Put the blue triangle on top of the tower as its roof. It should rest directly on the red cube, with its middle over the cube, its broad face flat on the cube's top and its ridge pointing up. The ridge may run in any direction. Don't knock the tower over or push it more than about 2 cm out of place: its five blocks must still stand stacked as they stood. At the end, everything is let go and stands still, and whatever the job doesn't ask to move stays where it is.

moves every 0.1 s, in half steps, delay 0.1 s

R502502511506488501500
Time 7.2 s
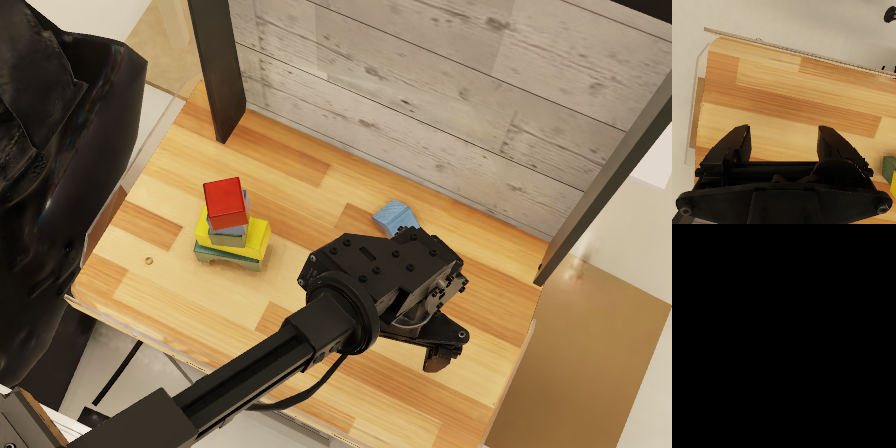C568 R511671292496599489403499523052

R505496526516478501500
R508498539522472503500
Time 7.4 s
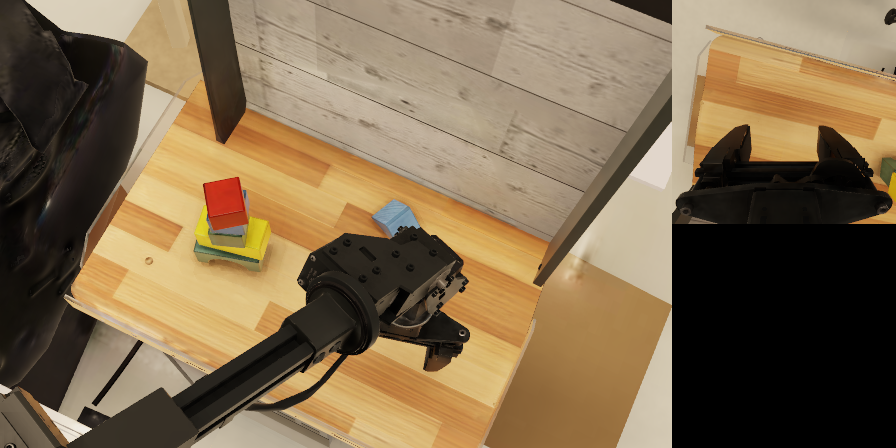C568 R511671292496599490402498518052

R509498551523470505500
R514500560523470505500
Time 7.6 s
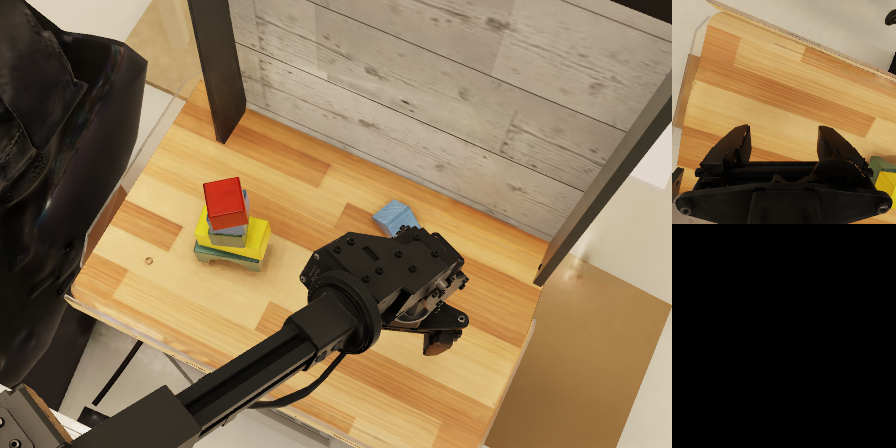C568 R511672296495600496400495507052

R514500567524470503500
R512504566524470503500
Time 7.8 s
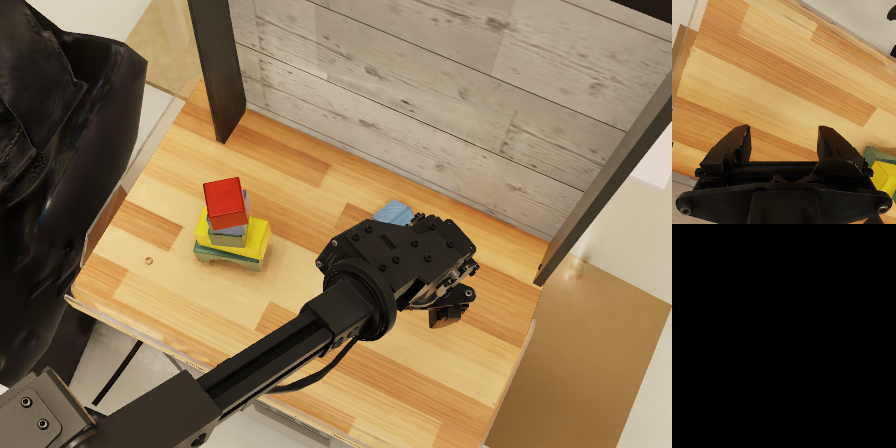C568 R512673301493600503400493496052

R512506568523468505500
R510512570523468505500
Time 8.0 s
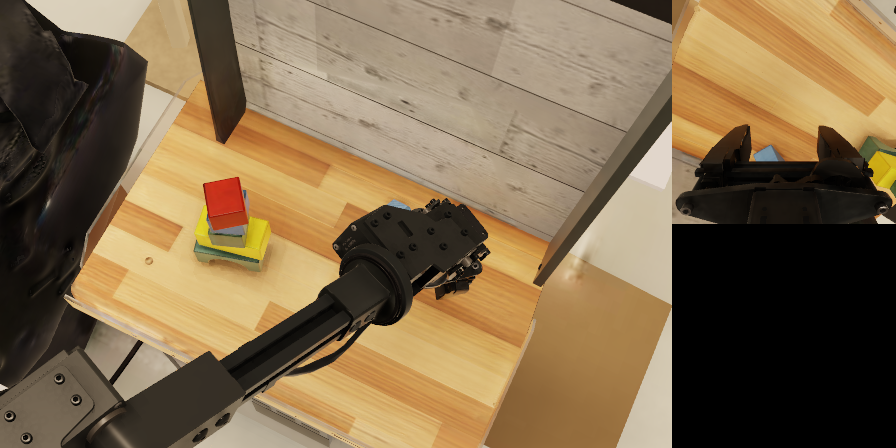C568 R513673307490599509402492484052

R509514563522470503500
R507508542514482503500
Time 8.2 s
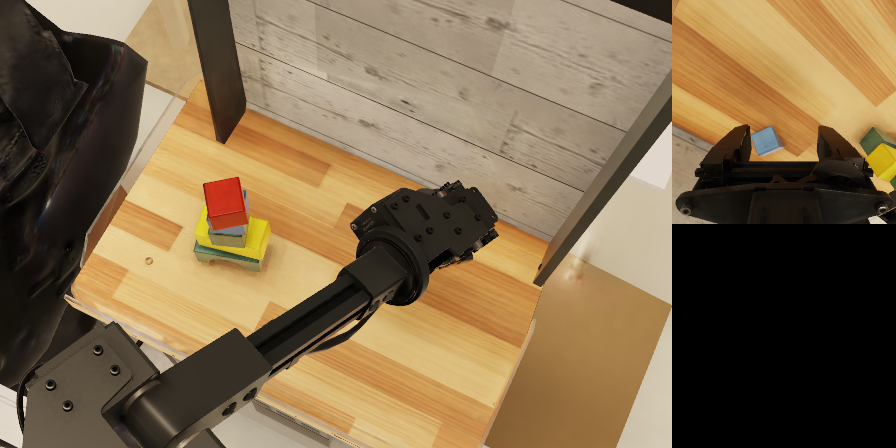C568 R514675313487598515405492471052

R505508534514484503500
R505510534518480502500
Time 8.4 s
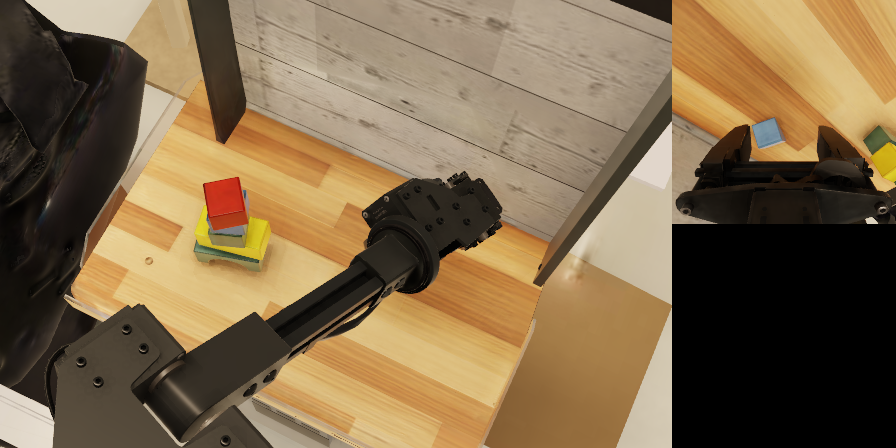C568 R515677316484597518407491465052

R505510532516482501500
R505504524510488500500
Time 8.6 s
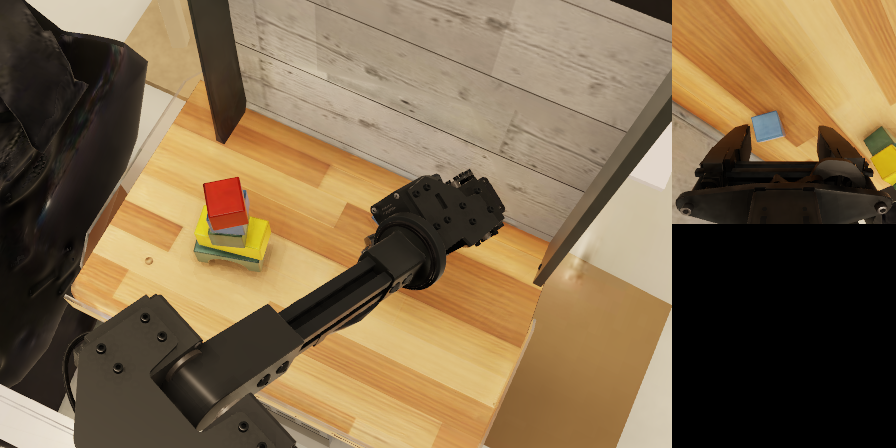C568 R514679318482596521410492457052

R506504518512488501500
R504504517516486501500
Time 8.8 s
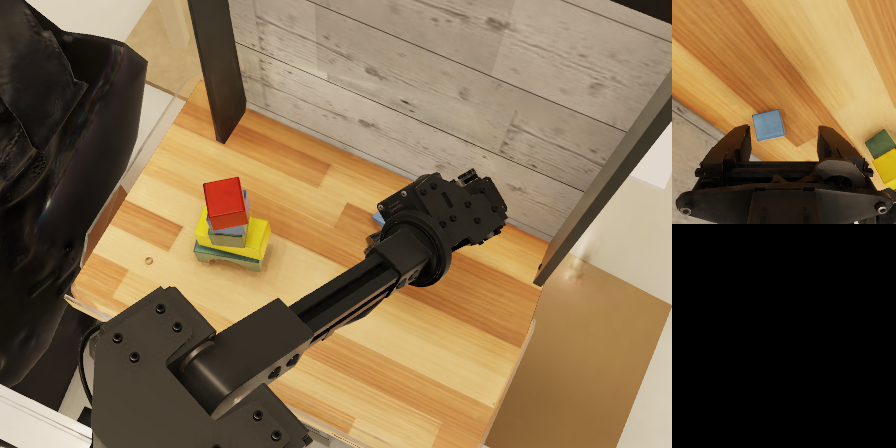C568 R514680320480595522412492453052

R507504516514486501500
R507504516514486501500
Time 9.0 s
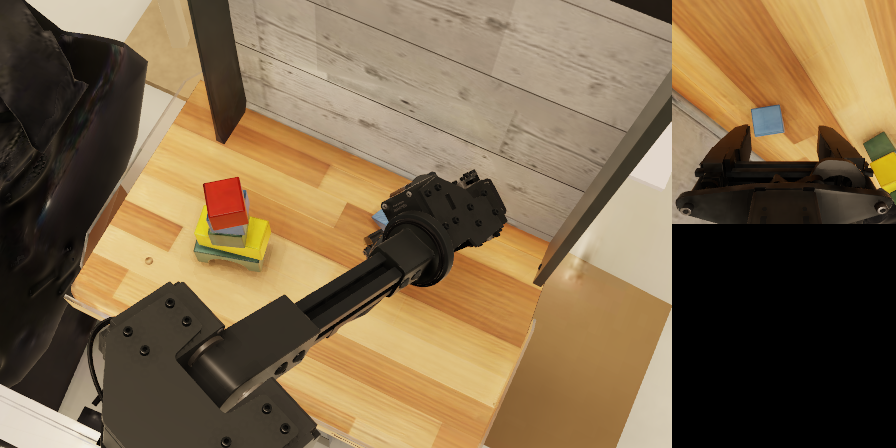C568 R514681321477594525416494446052

R507504516514486501500
R509504514516484501500
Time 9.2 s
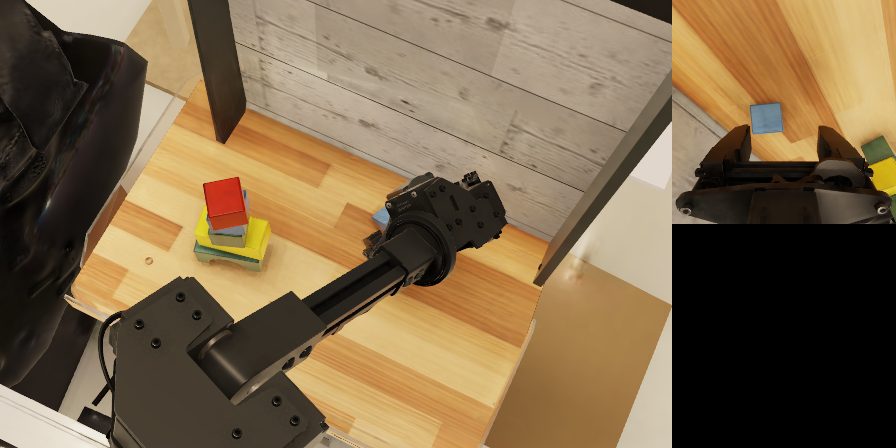C568 R513682322475593526420495440052

R508500510512490503500
R507494506
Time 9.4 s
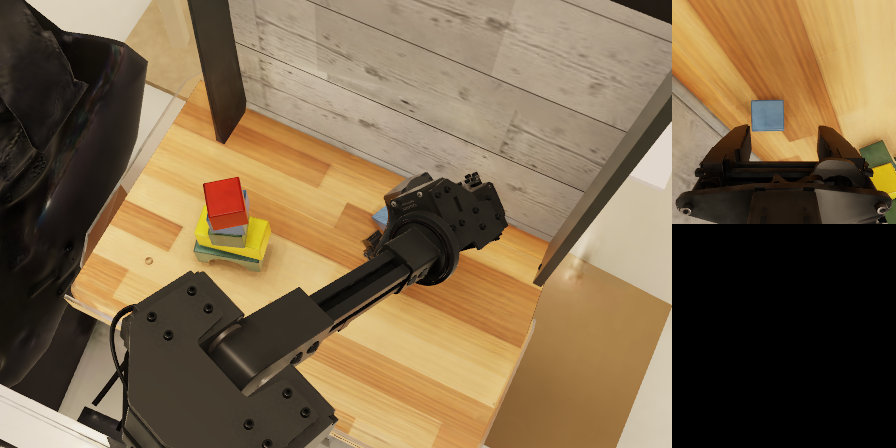C568 R512683324472592528424497435052

R511490506
R509490506
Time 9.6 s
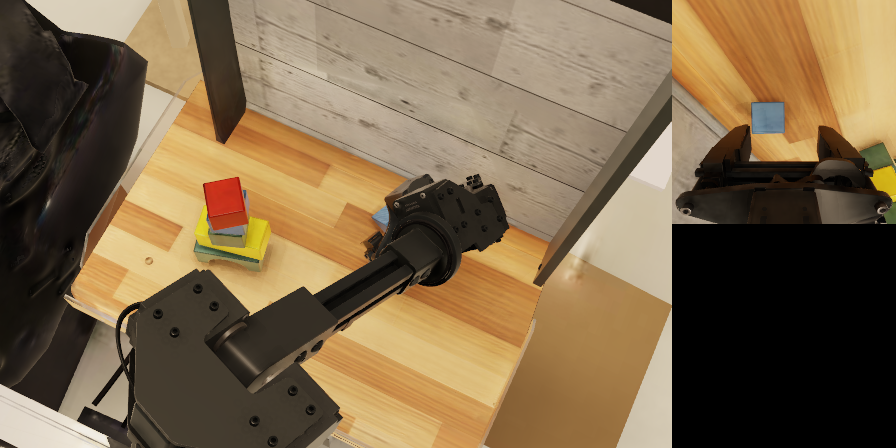C568 R513684324472592528424497435052

R509490506
R509490506
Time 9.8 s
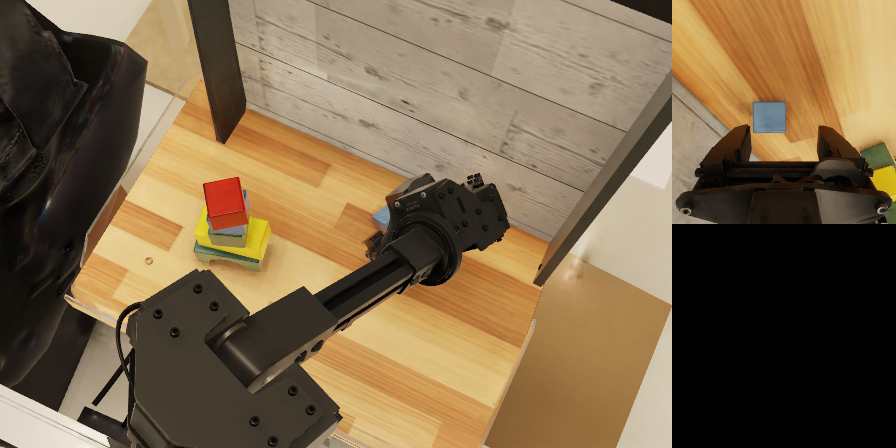C568 R513684324472592529424497435052

R505494503
R503496503
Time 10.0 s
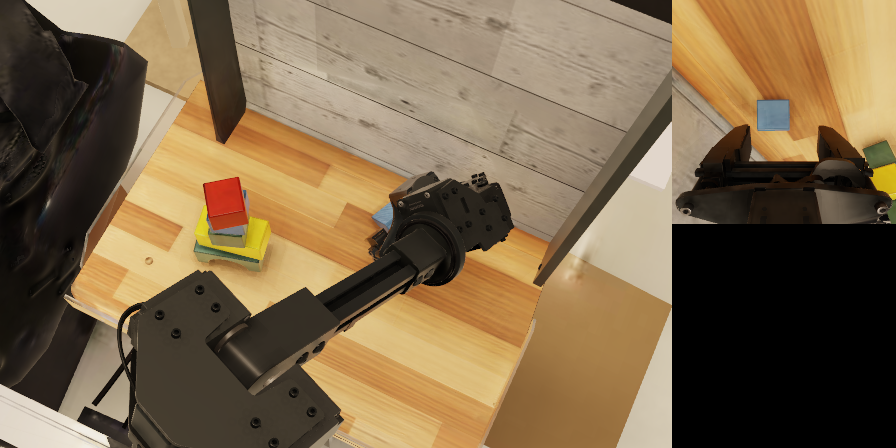C568 R513683324472591530424498435052

hold
hold
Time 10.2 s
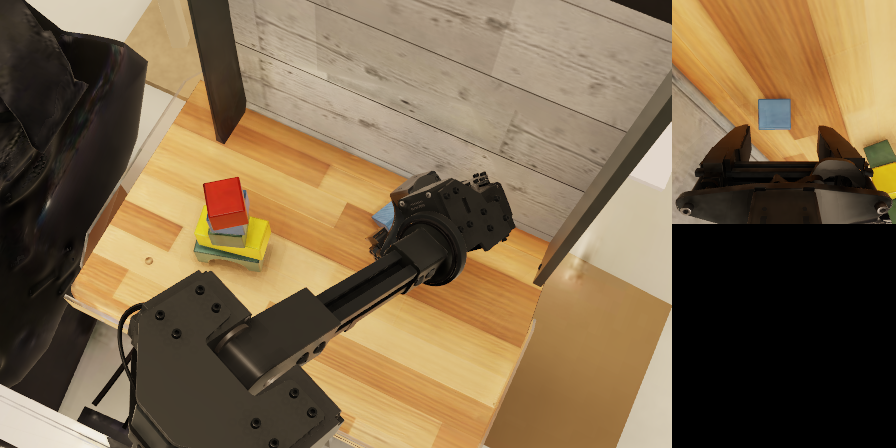C568 R514683324472591530424498435052

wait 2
R498506502
R495510503
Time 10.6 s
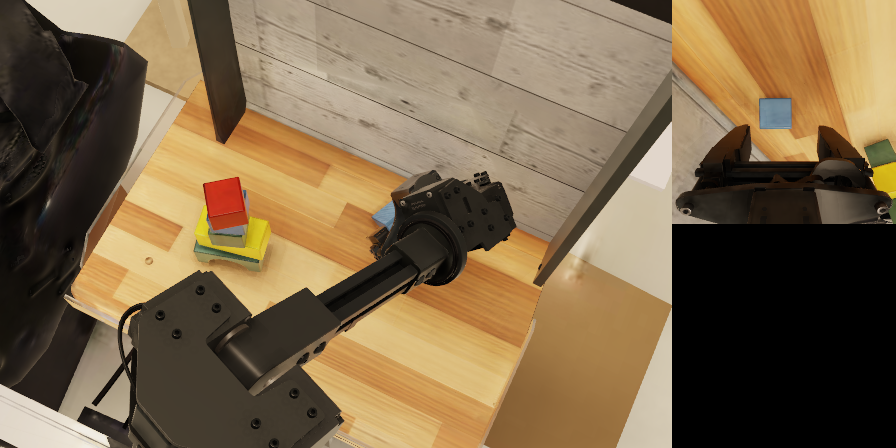C568 R514683325472591530424498435052

R495512503
R493514505
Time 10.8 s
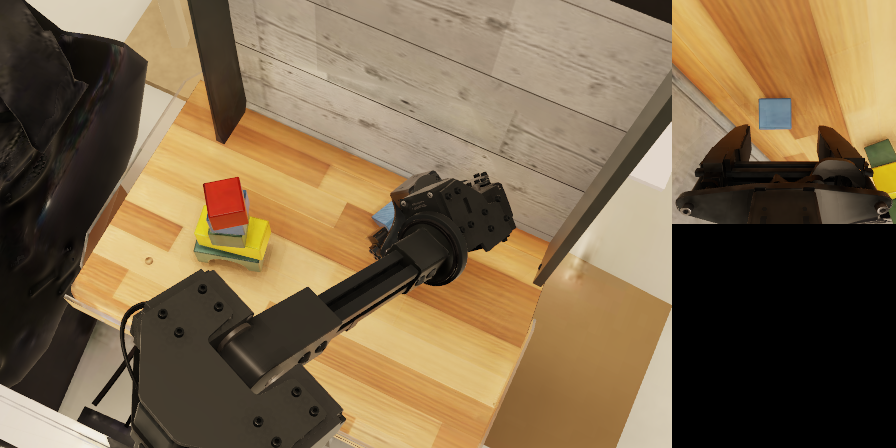C568 R513683325471591531424498435052

R490514506
R491512504
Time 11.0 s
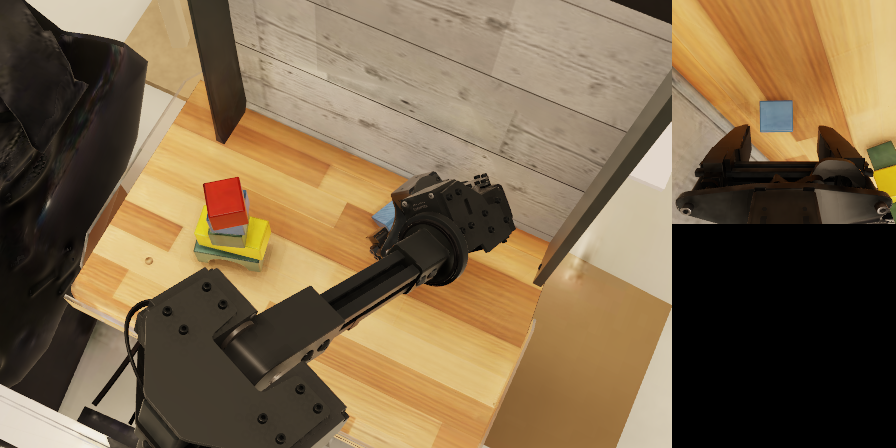C568 R514684325472591531423498436052

R491514504
R491518504
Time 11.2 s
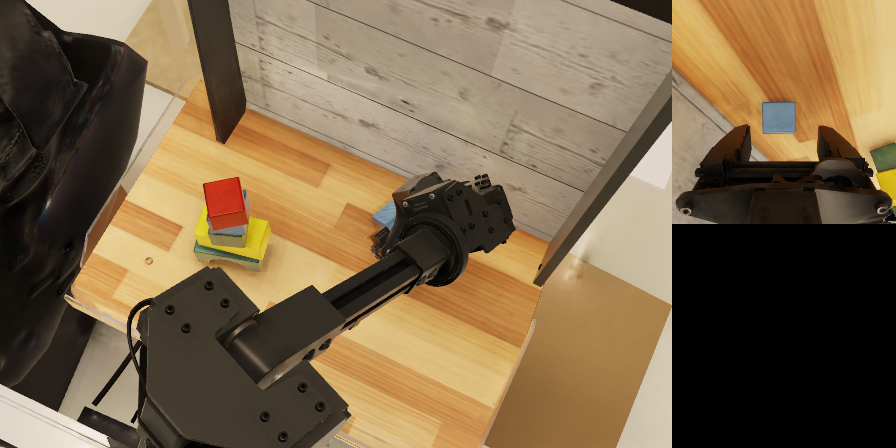C568 R514684325473591532423499436052

R489516502
R489516502
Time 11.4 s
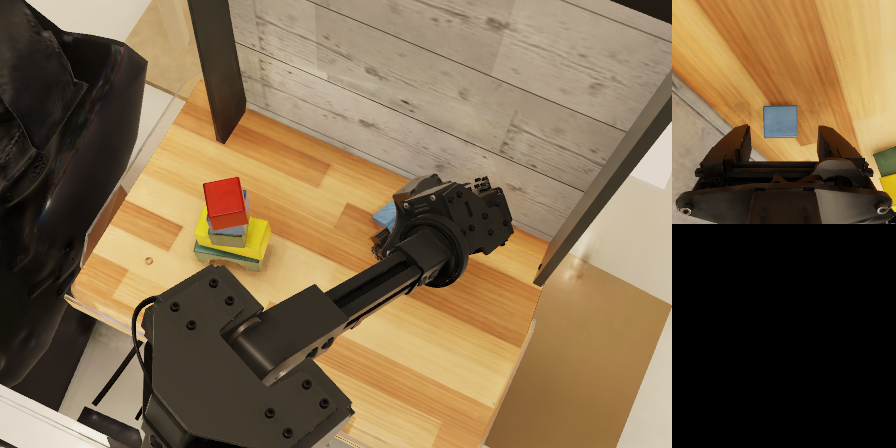C568 R514686325473591532422499437052

R487516503
R487516503
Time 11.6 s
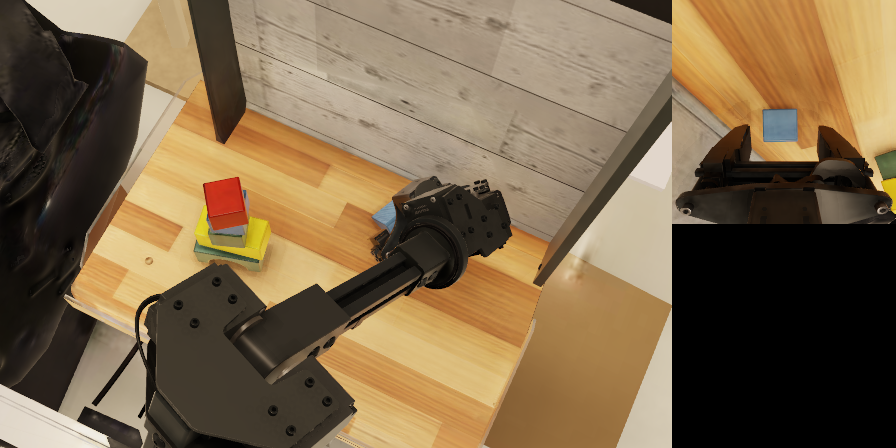C568 R514687325473591532422499437052

R487516505498500500494
R487518505498498500494
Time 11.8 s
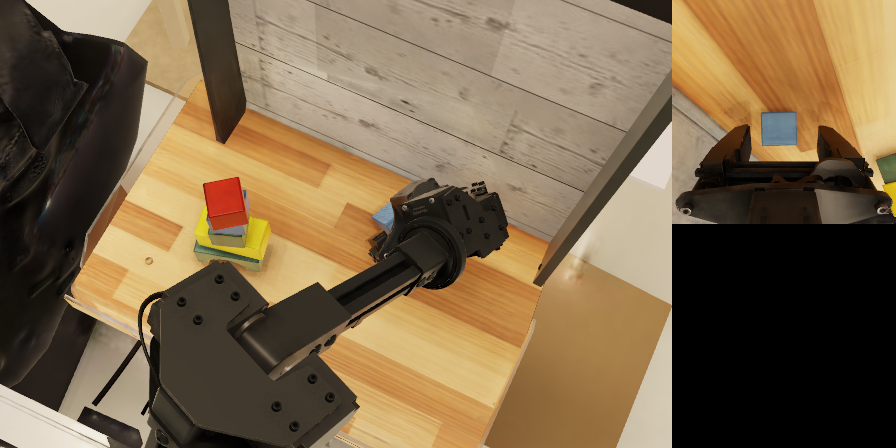C568 R514688326473591532422499438051

R485516505
R487512503498498500472
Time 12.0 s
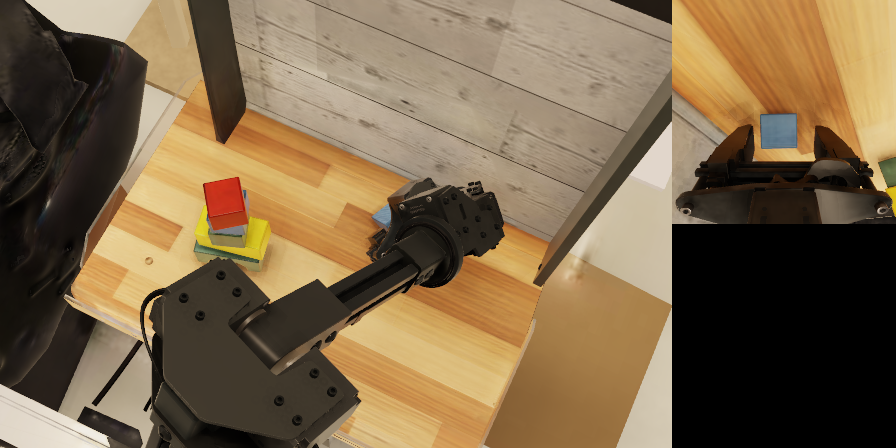C568 R513689326473591532422499437047

R489506502498500500472
R492504500500498500485
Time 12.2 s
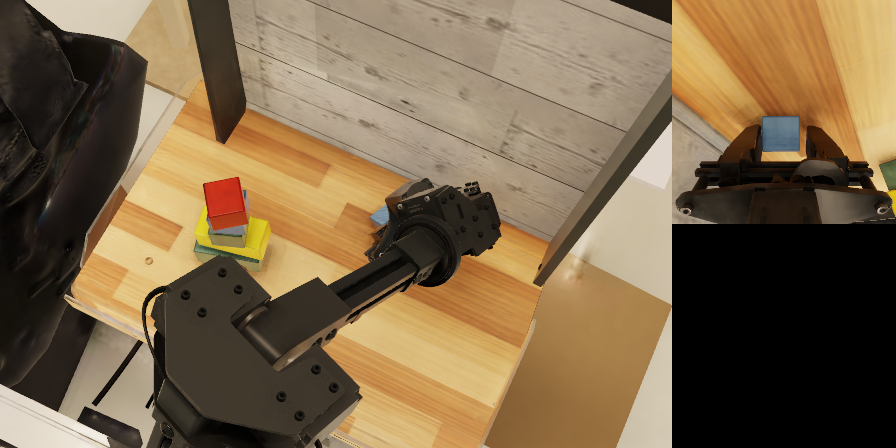C568 R513689326473591532422499437032

R491504502500498500491
R491504502498500500491
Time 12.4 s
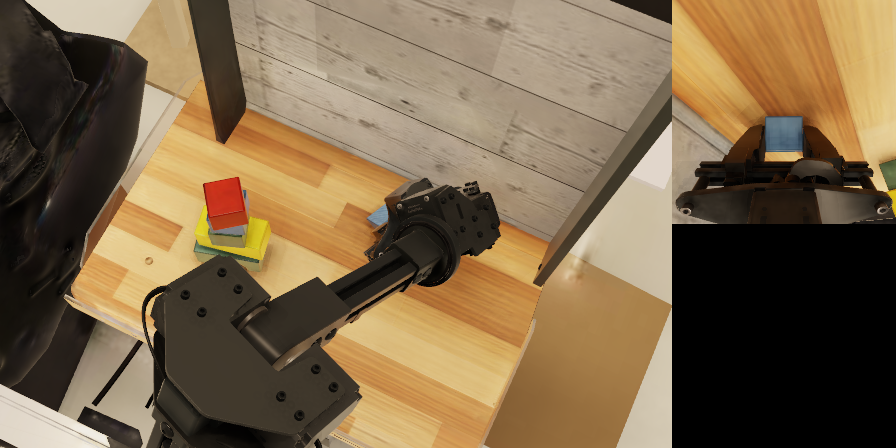C568 R513689326473591532422499437029

R492504500498500500491
R494504501
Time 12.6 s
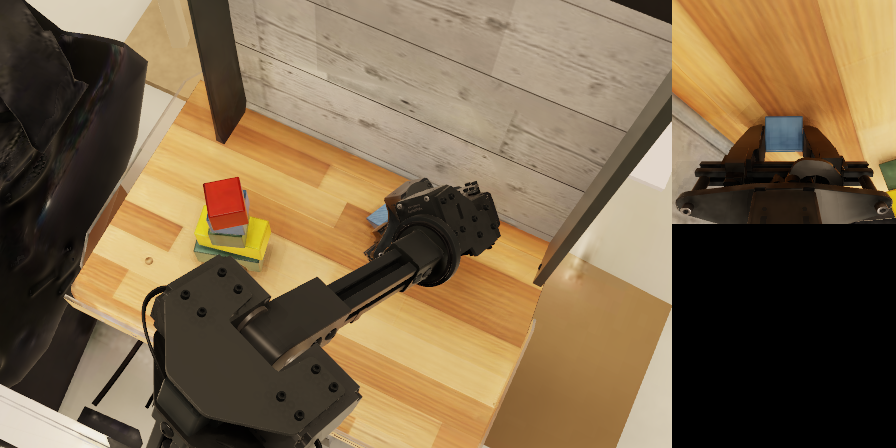C568 R513689326473591532422499437029

R494504499
R494504499
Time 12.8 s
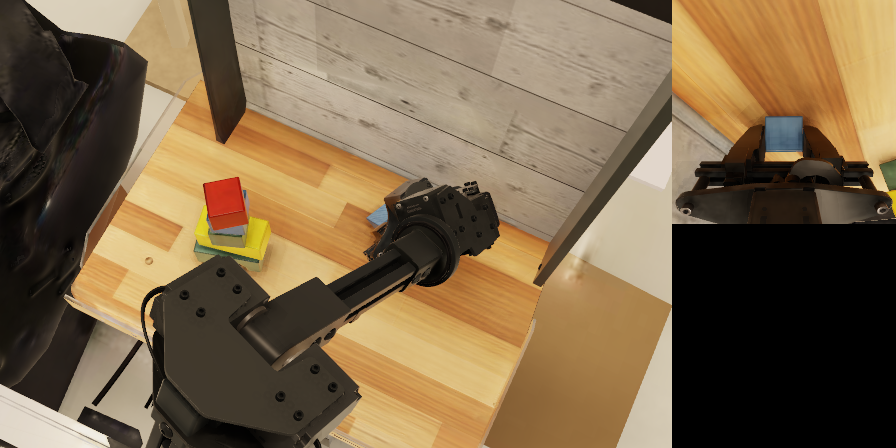C568 R513689326473591532422500437029

R496502501
R496502499
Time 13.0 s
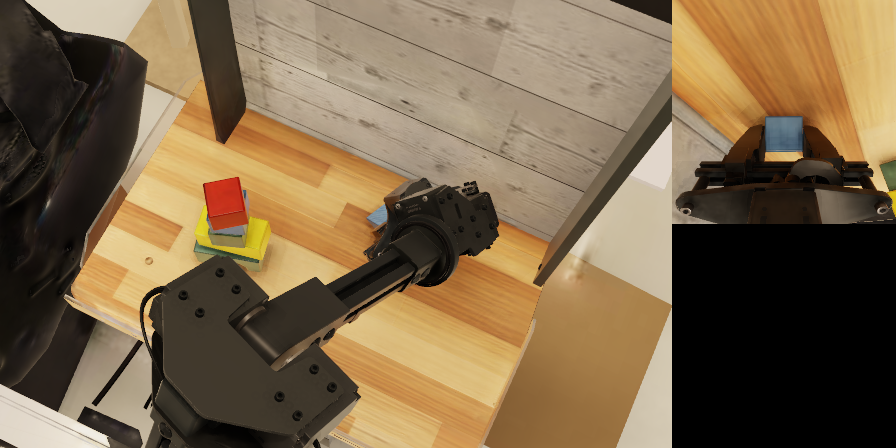C568 R513689327474591532422500437029

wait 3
R496484499
R494468499
R490438500502496498490
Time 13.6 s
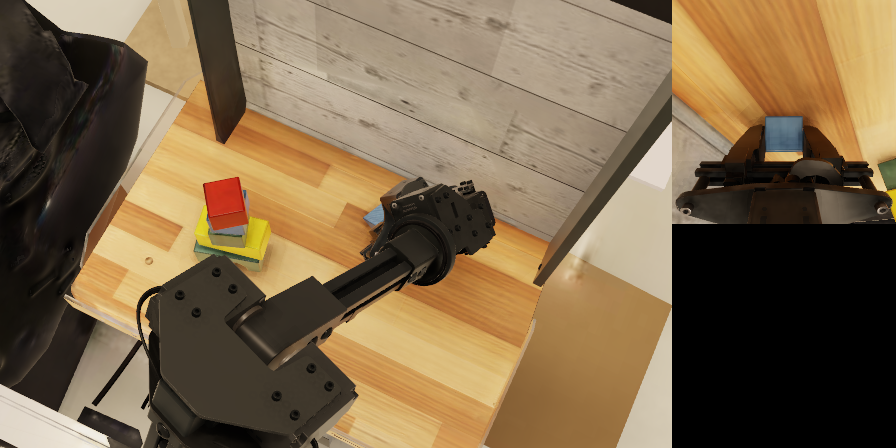C568 R511689327473591532422499437029

R489414496
R484388497503496495490
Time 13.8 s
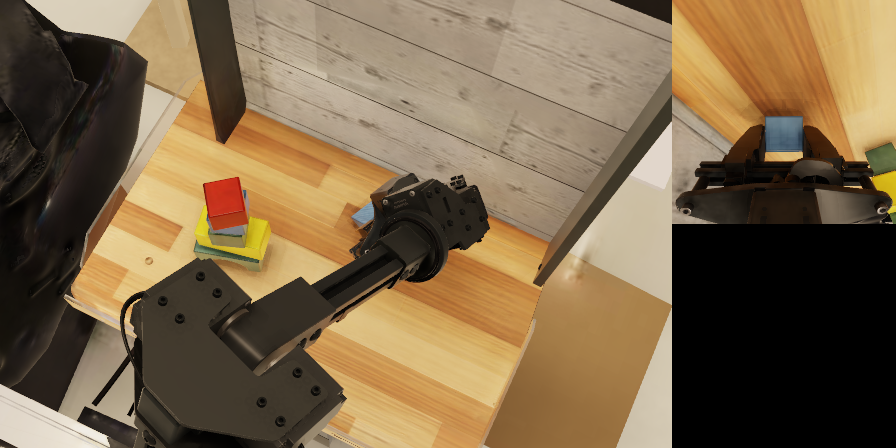C568 R509685326470591530423496436029

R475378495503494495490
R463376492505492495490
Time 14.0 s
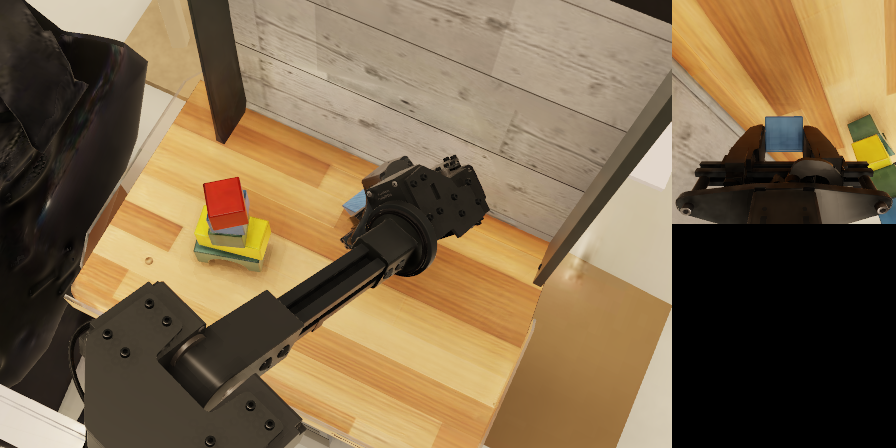C568 R506675325469591529424495435029

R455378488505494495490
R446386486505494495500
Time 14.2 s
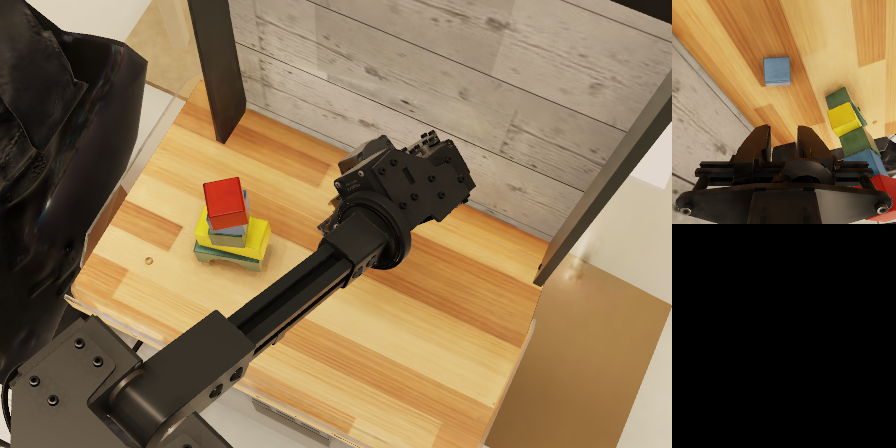C568 R501665324468591528426495433020

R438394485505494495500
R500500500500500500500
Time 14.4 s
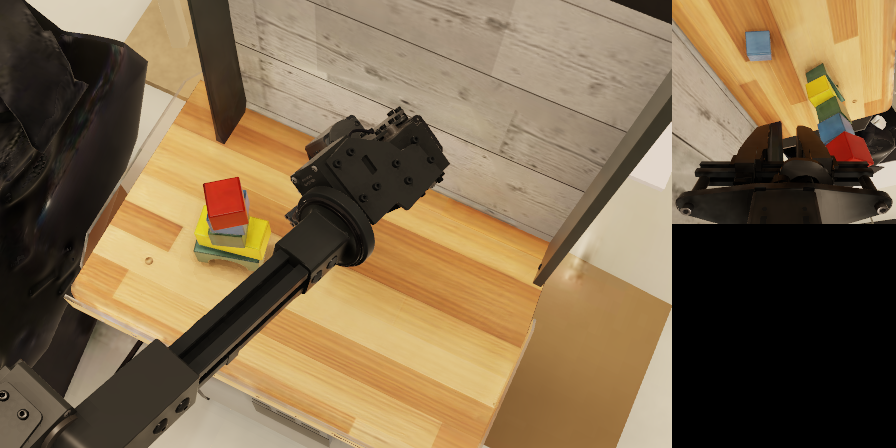C568 R494655322467591527428495431019

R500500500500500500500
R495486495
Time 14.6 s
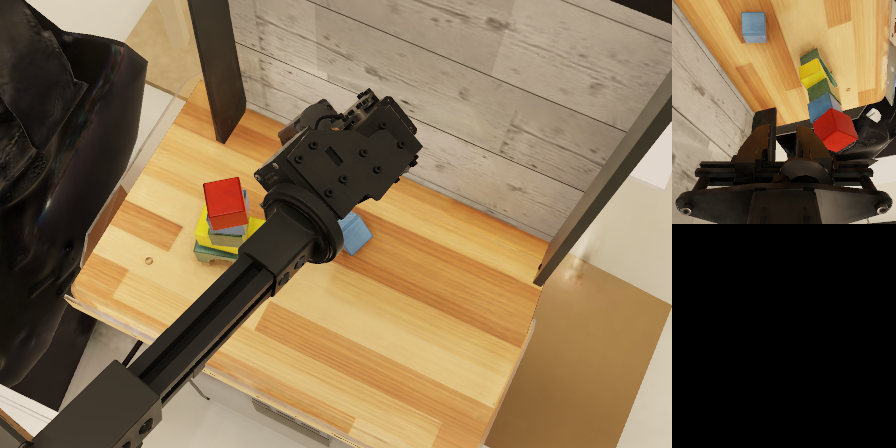C568 R492653323468591528429496430019

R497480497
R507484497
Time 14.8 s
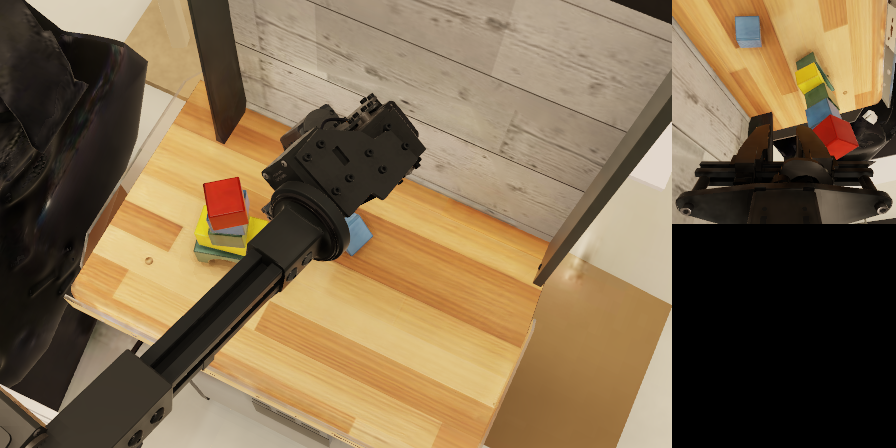C568 R492654323467591526429495430019

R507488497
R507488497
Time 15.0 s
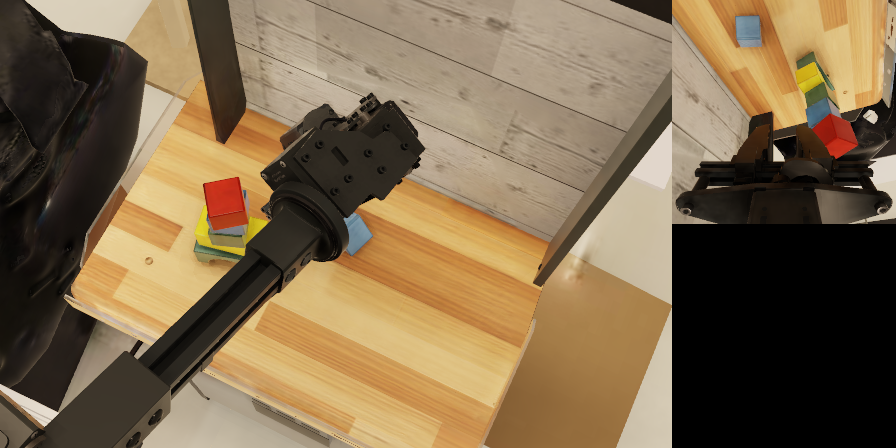C568 R492654323467591526429495430019

R518490502497502493508
R525496505493500486508
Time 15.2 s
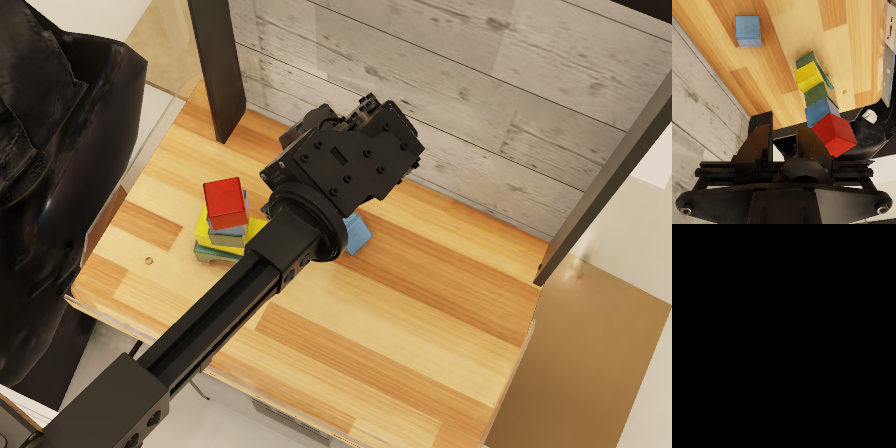C568 R492653322468591526429494430020

R529526508489498483512
R528554510487498483509
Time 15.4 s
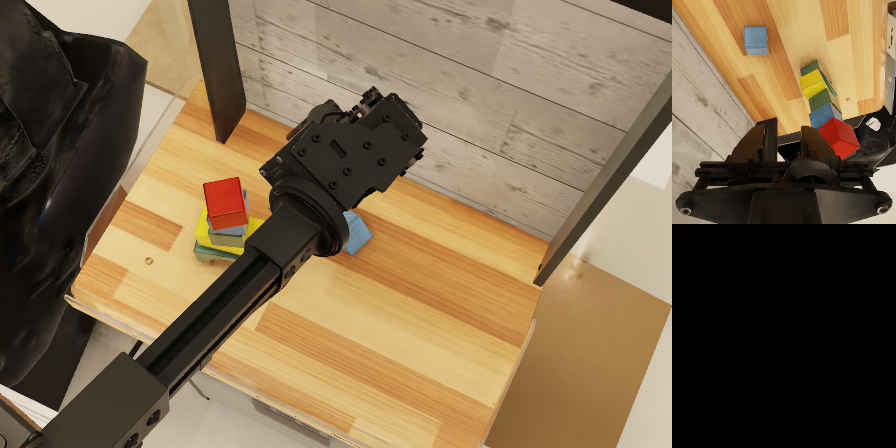C568 R495653322473593524429497430027

R514544509492498490505
R509546506491498492509
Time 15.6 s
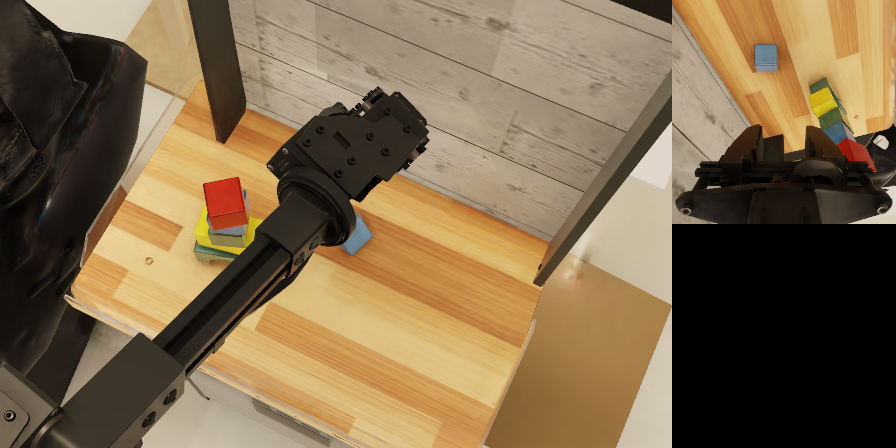C568 R497658323478595520429498430033

R517560508490498488508
R513562505490498490500
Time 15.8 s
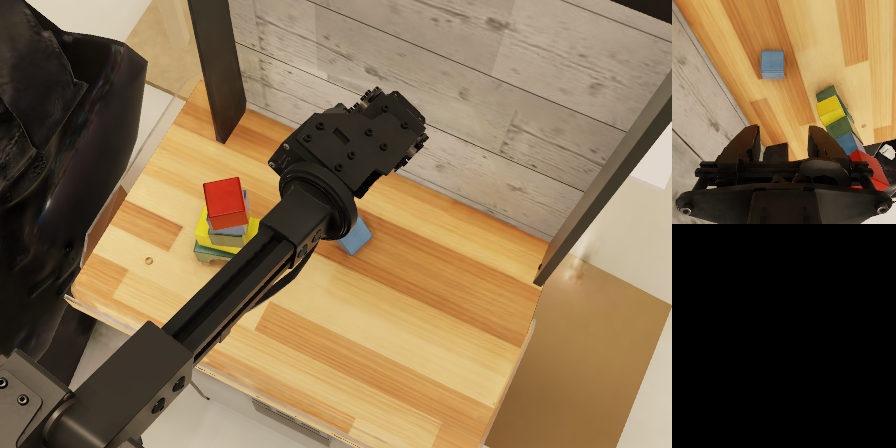C568 R499661324482597518429500429039

R510560502490498492509
R510552502490498490508
